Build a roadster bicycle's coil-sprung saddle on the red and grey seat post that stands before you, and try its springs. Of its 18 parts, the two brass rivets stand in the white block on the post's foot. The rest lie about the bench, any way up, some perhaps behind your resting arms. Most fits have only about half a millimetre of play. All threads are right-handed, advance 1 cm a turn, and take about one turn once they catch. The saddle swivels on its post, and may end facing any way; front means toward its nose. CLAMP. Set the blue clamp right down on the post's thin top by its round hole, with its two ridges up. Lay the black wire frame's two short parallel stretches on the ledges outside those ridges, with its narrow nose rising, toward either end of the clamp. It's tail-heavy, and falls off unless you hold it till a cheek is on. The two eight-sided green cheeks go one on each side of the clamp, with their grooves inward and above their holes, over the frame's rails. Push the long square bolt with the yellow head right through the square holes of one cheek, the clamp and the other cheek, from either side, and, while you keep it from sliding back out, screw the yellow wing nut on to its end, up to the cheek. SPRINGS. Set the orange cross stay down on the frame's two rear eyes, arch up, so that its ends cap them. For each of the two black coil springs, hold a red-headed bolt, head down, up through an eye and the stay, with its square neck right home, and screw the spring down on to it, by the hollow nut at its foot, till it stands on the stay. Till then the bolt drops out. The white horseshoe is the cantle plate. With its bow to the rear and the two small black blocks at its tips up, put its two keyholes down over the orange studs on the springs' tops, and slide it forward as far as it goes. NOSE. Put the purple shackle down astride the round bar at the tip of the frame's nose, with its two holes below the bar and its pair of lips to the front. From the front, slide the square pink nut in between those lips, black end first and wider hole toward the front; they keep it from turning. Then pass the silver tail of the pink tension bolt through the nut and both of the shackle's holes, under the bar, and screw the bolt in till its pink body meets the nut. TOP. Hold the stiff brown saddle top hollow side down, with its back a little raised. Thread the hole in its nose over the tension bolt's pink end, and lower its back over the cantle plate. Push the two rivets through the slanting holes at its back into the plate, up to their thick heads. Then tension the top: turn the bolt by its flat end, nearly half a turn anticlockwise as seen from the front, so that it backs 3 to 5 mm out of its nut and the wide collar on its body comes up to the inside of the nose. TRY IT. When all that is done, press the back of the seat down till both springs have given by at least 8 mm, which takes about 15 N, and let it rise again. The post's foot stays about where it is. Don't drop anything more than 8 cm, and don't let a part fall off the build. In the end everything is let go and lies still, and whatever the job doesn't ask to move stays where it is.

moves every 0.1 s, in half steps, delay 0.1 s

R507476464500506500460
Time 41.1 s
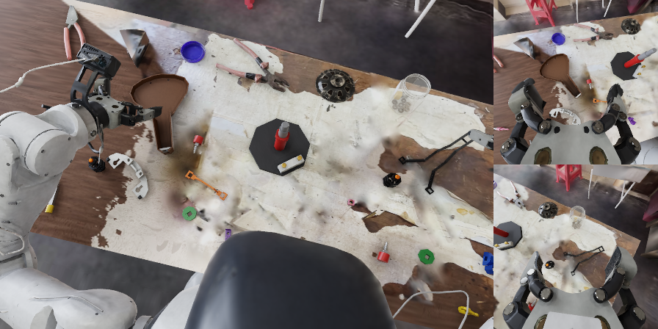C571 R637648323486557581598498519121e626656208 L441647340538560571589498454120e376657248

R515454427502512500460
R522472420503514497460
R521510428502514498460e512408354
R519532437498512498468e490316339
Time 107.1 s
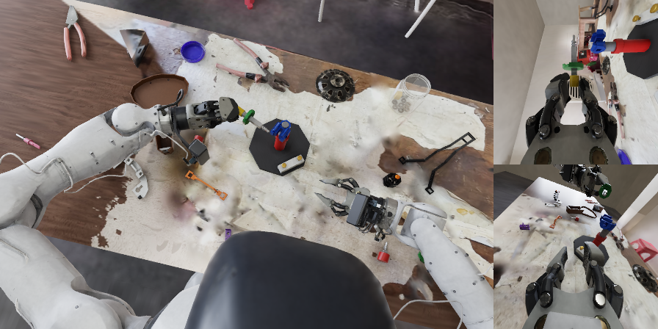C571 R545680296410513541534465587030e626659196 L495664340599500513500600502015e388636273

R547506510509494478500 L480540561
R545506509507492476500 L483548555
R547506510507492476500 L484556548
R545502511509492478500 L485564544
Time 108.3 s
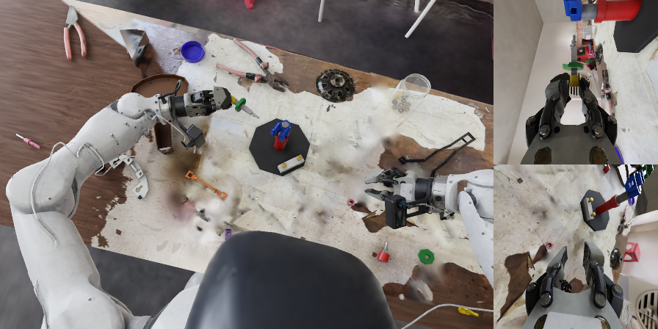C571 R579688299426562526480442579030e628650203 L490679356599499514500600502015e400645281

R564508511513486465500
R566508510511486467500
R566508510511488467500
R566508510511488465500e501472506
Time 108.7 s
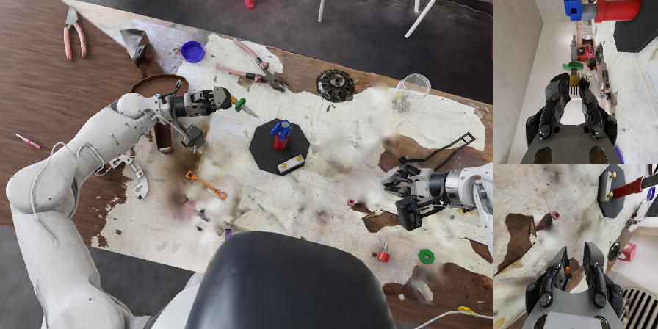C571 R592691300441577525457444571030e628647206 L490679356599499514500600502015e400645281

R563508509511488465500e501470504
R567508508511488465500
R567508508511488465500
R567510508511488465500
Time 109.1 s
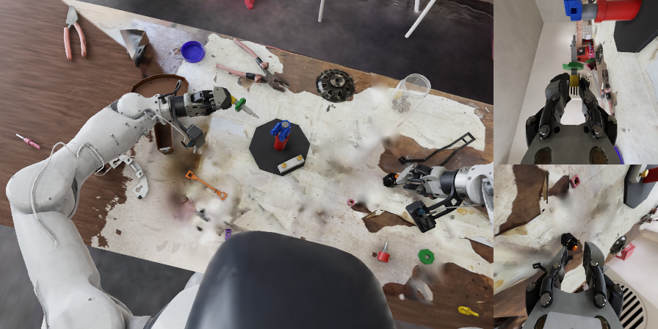C571 R605693302460588527437452562030e628643206 L490679356599499514500600502015e400645281

R565512507511486465500
R563514507509486465500
R563516507511488465500
R563516507511488465500
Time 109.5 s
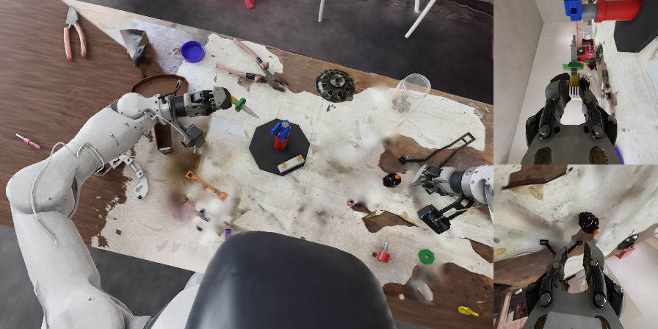C571 R619696303481593531421467551030e628641205 L490679356599499514500600502015e400645281

R556516504509488467500e501486487
R546512506509490474500e502484489
R542508503506492478500
R523504503503496487500
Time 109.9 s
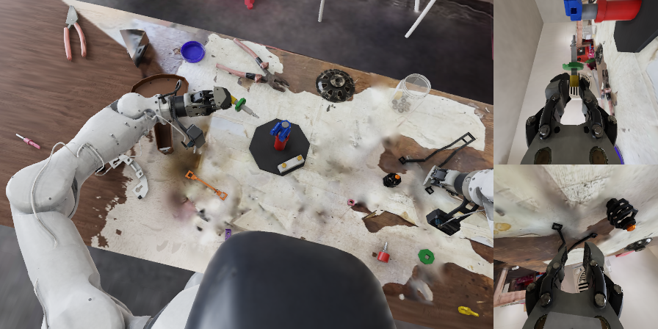C571 R630699304498593536412482543030e629640203 L490679356599499514500600502015e400645281

R517504503504496491500
R521504504504494489500
R523508501504496489500
R516506501502498491500
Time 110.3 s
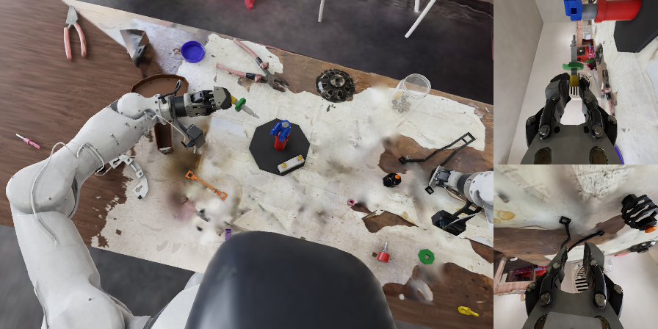C571 R634700305504592539409488539030e629640202 L490679356599499514500600502015e400645281

R514506499500498492500e500484498
R513504501502496491500e500482498
R513500503502496491500
R513500503503498493500
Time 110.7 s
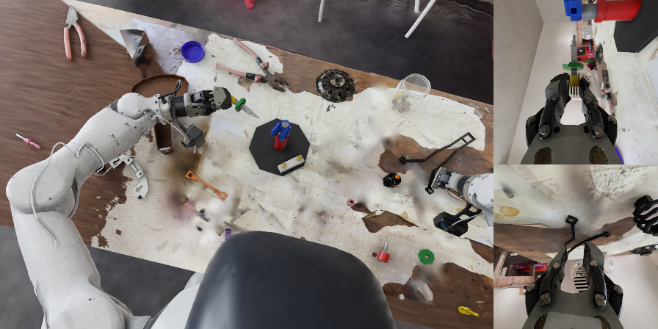C571 R637702305509591540407492537030e629638201 L490679356599499514500600502015e400645281

R511502502
R506500501
hold
R504500501
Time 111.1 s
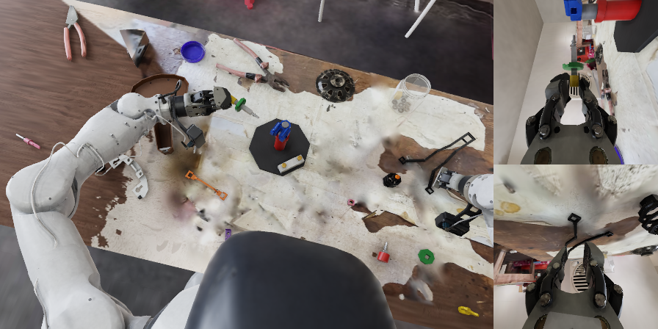C571 R638702305510591541407494536030e629638201 L490679356599499514500600502015e400645281

R504500501
hold
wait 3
R499520506502498500500
R500538508
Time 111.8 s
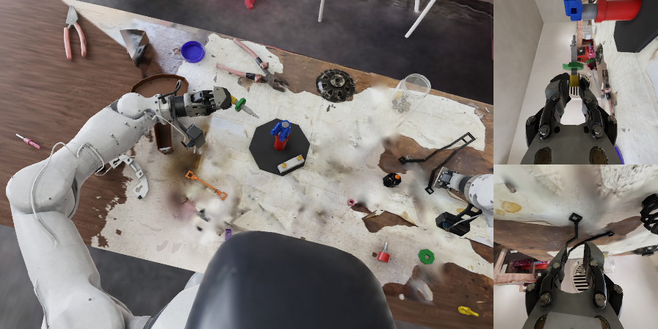C571 R638702306510590542407494536030e629638201 L490679356599499514500600502015e400645281

R498542502500498500500
R499534504
R499528504
R498524502e498488511
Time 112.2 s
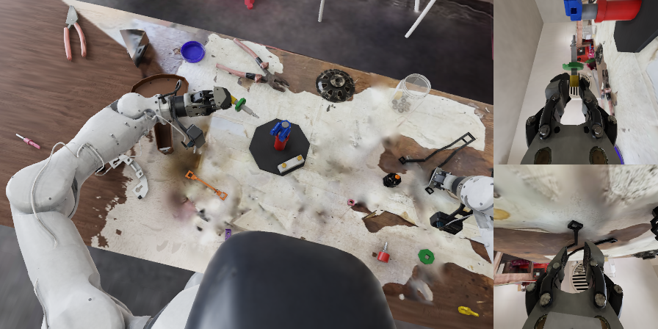C571 R638709307510590543407494535030e629639202 L490679356599499514500600502015e400645281

R498520502e498484509
R503508503
R503506505
R501510506
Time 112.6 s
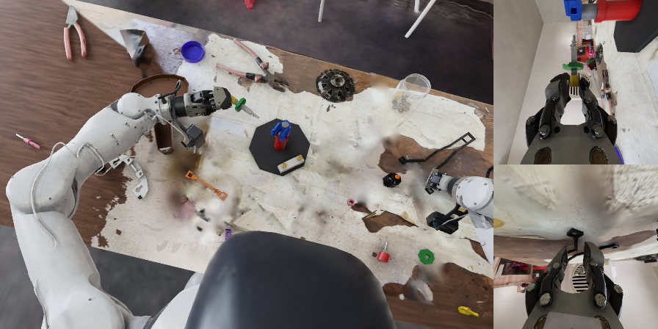C571 R639712308510590543407494535030e629637205 L490679356599499514500600502015e400645281

R499516504
R499516504
R500510502500500502470e499488506
R500504500500500502470e498486502
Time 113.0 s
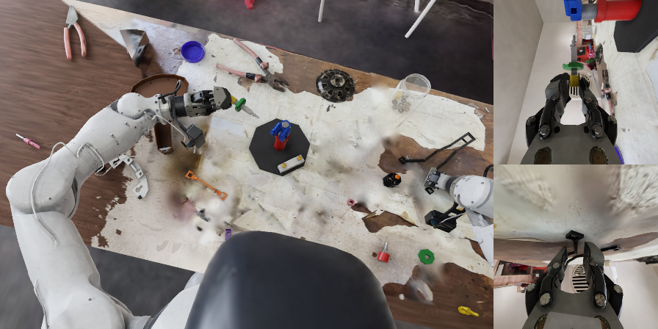C571 R638715309509590543407493535017e628637206 L490679356599499514500600502015e400645281

R502498498500500498483
R500498500500500500492
R498498500500500500492
R500500500500500500492
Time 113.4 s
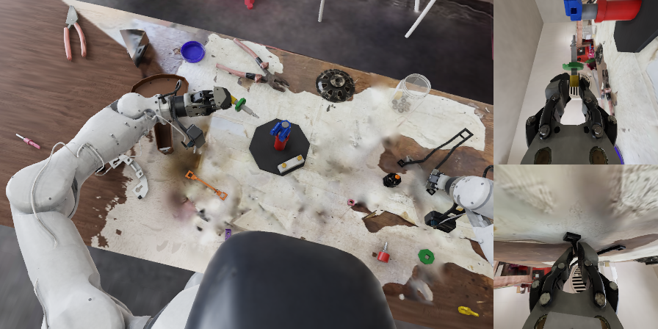C571 R639715309510590543406494535008e628636206 L490679356599499514500600502015e400645281

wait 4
R498470500
R498442500
R493420506
R485416505504498499492
R464406506504496499492
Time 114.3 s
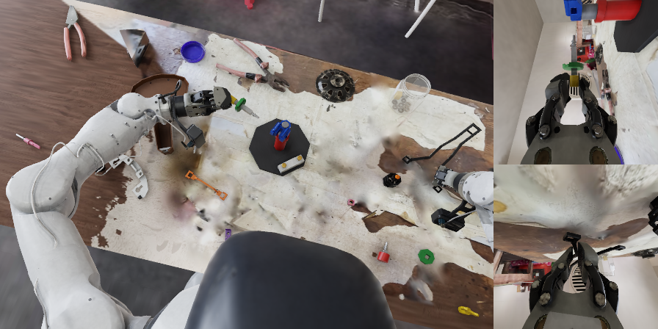C571 R637704309510590542406494535008e628633204 L490679356599499514500600502015e400645281

R448400505504494499492e496462491
R439396509505490497492e495456497
R440398507503492495492
R434402506503492497492
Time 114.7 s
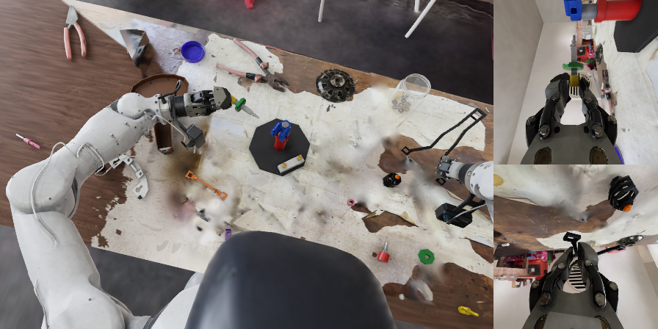C571 R627685309509589544405495530008e628627203 L490679356599499514500600502015e400645281

R428406507503490497492
R428430507503492497492
R430454507503494497492e486458511
R431468503502494500492e486458511
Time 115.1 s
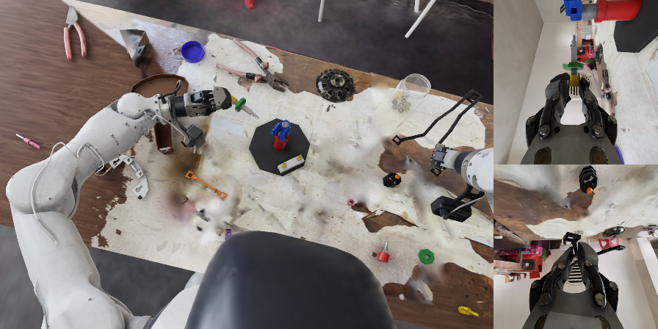C571 R613669310508588546403496525008e626621205 L490679356599499514500600502015e400645281

R462480502
R458490505502496498492
R440498505500496498492
R423496504500492498492
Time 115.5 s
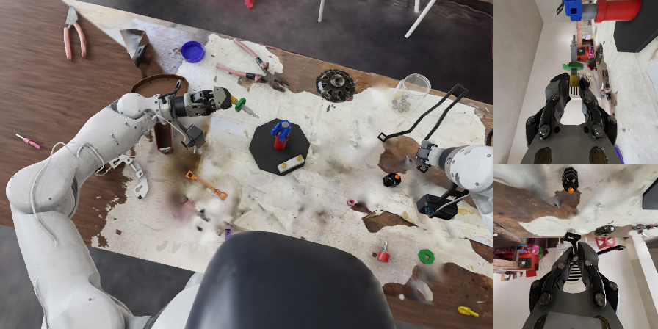C571 R603665311508588547403496523008e624615207 L490679356599499514500600502015e400645281

R451498502
R451500502
R439502503502496500492e482472520
R423502504502492498492e479468527
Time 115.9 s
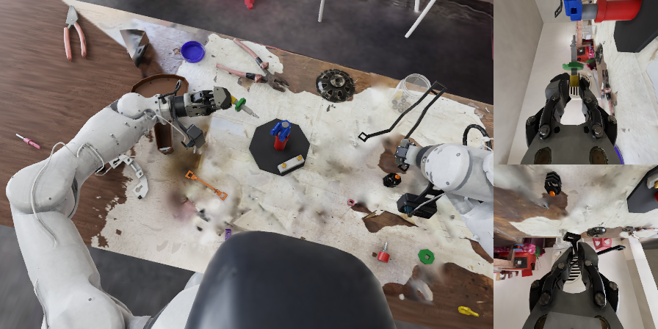C571 R591665312507588548402496520008e622612211 L490679356599499514500600502015e400645281

R457500501
R451500502500496498492
R438502505500496500492
R423502504502494498492
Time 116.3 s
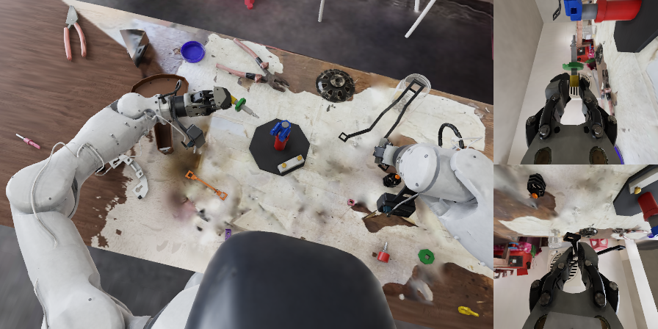C571 R579665313506587548402498517008e618608216 L490679356599499514500600502015e400645281

R453502502
R451502500500494500492e476474520
R438502505e467466526
R429498505501494496492
